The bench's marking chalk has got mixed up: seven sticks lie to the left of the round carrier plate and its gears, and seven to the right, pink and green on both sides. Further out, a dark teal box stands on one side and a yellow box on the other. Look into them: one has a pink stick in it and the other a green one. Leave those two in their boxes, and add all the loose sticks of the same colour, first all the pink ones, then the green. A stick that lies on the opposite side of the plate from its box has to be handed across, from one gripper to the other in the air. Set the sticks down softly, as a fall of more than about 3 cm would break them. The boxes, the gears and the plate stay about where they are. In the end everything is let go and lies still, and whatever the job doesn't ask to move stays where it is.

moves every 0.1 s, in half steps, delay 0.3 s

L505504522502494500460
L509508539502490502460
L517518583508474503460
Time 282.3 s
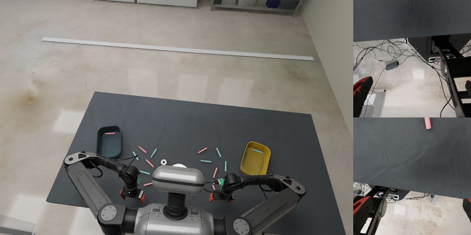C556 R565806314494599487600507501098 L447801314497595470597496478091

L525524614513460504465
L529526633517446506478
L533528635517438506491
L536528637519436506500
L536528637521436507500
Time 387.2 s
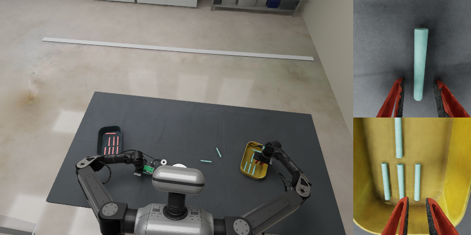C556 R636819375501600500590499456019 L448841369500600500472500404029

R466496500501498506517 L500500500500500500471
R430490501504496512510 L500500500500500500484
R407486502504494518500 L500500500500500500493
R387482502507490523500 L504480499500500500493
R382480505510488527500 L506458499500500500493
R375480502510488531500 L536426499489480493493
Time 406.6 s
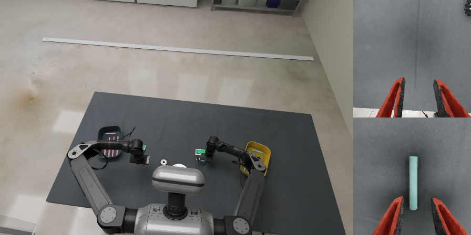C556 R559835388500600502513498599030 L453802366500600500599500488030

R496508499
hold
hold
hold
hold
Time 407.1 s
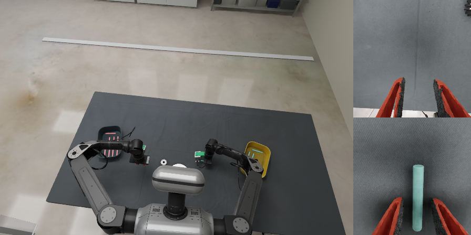C556 R558840388500600501513499599030 L453802366500600500599500488030

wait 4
R500500500500500500470
R500500500500502500470
R500500500500502500484
R500500500500500500492
R500500500500500500492
R500500500500500500492
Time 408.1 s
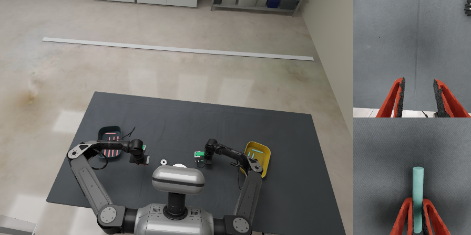C556 R558840388500600501513499599009 L453802366500600500599500488030

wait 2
R502476500
R502454500
R529418502500520500492
R560388510502542500492
R607396517504562498492
R635418517505574495492
R647450511503580496492
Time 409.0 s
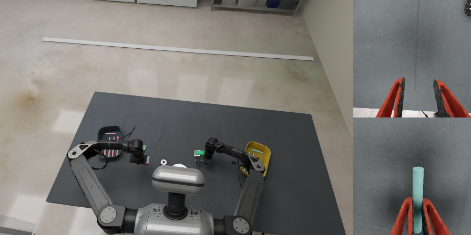C556 R560829386499600498525502597009 L453802366500600500599500488030

R642468506502580498492
R633484503500580500492
R632488505502582500492
R630492504502582498492
R627492502500580498492
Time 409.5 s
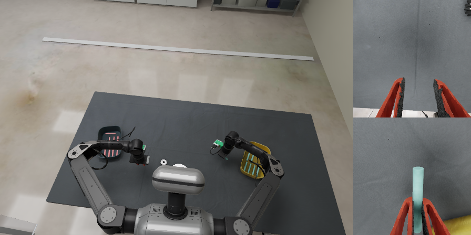C556 R591818388500600500584500554009 L453802366500600500599500488030

R631494501500580500492
R635494503502582500492
R641508502502578500492
R643520502500572500492
R615550499500550500492
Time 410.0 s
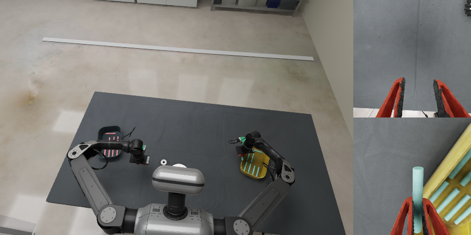C556 R621818389500600500599500487009 L453802366500600500599500488030

R580578496498528498492
R528590494496510501492
R492586499
R484564500
R488546500
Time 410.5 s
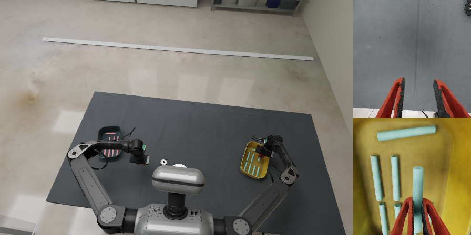C556 R645829389502600501589499455009 L453802366500600500599500488030

R492522499
R496508499
hold
hold
hold
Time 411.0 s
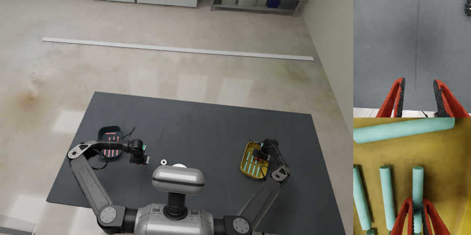C556 R643839389501600500590499456009 L453802366500600500599500488030

R498500500500498500514
R498500500500498500511
R500500500500500500508
hold
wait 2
R498480500
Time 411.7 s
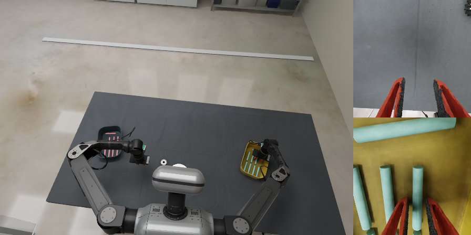C556 R643839389501600500590499456019 L453802366500600500599500488030

R500458500
R502412500
R513370504
R519358508
R519364508506502499500
R513400504
R511428505
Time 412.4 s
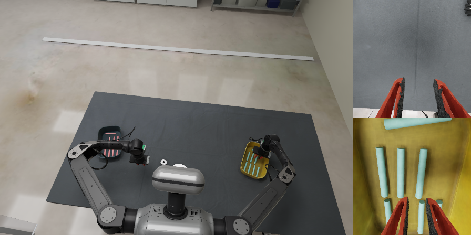C556 R640821388500600498591499457019 L453802366500600500599500488030

R506462503
R504484501
R502494500
R502496500
R502496500
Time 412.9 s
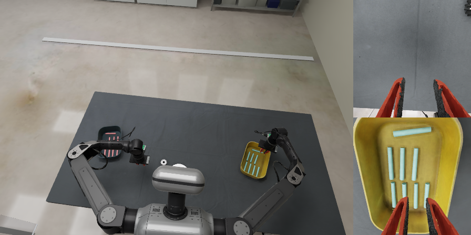C556 R642807389500600500591500458019 L453802366500600500599500488030

R502496498
R502496500
R502496500
hold
hold
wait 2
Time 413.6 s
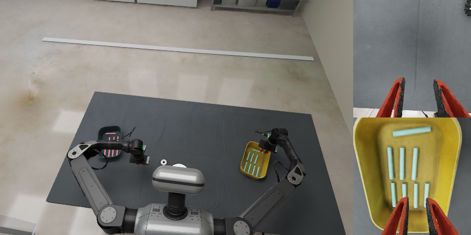C556 R642806389500600500590500457019 L453802366500600500599500488030

hold
hold
hold
hold
hold
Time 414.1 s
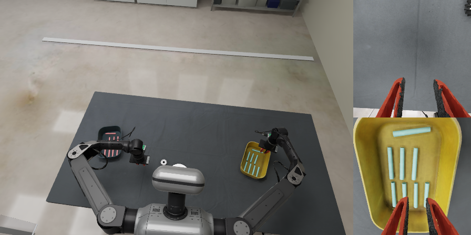C556 R642806389500600500590500457019 L453802366500600500599500488030

hold
hold
hold
hold
hold
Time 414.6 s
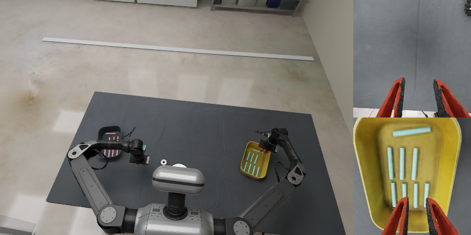C556 R642806389500600500590500457019 L453802366500600500599500488030

done
